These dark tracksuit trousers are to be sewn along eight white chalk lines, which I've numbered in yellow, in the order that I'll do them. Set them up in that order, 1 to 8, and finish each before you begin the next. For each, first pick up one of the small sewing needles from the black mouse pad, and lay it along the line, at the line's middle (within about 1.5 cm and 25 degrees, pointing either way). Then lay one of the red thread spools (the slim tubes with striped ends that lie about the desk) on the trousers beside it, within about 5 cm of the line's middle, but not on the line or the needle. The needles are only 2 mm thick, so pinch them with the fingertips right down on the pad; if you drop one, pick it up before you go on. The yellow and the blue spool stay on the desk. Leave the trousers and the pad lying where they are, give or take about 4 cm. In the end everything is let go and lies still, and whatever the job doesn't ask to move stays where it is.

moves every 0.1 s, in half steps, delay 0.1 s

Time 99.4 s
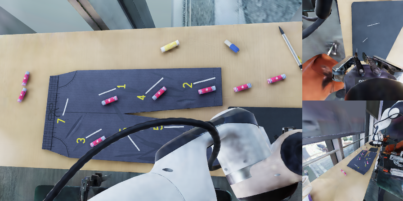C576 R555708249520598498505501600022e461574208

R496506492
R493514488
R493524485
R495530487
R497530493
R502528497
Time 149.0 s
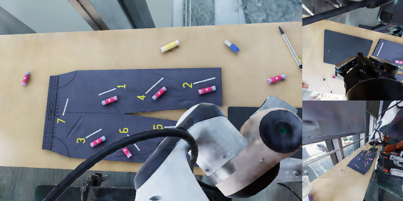C576 R529705259500600500402500481001e467562197

R406458521500508500499
R359454525502512501499
R324452520501514503499
R306458515501516503499
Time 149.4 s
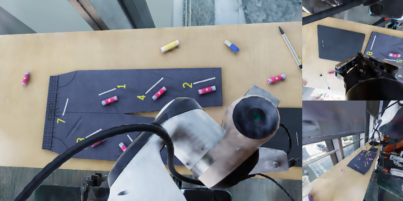C576 R517702265501600500401501486001e460560197

R305462512501518503499
R310470508502518501499
R316474510502518501499
R321480511502518501499
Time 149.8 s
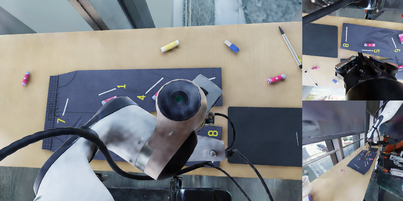C576 R487698271500600499400500494001e448555193

R322484512503518499499
R323488515503518499499
R323490517503518499499
R322494519502518501499
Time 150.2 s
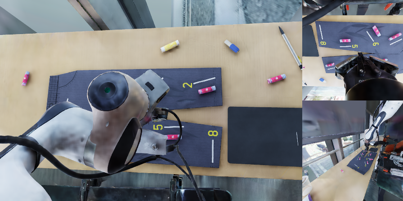C576 R458697275501600499400501503001e438553191

R324498523502518501499
R326504531502518501499
R328514535500518500499
R329526538498518499499
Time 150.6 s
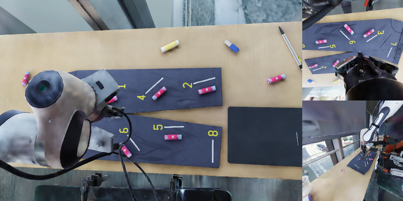C576 R430696278500600501401500512001e428554190

R329538538496518499499
R351544534496516499499
R372550531496514499499
R410550526494512501499
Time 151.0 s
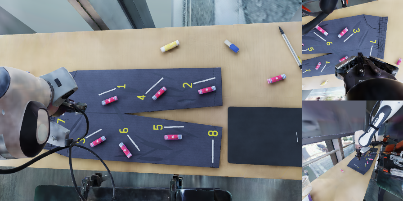C576 R404700283501600502402500519001e417560192

R435548521494510501499
R461542515495508504499
R476536510495506504499
R485524504495504504499
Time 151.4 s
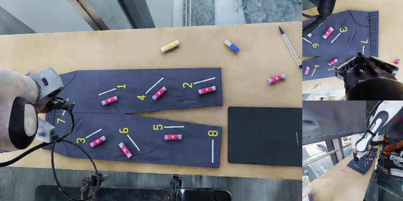C576 R395707285502600502403501523001e411567195

R487514501495502504499
R488506499497502505499
R489502498497502505499
R489502498497502505499
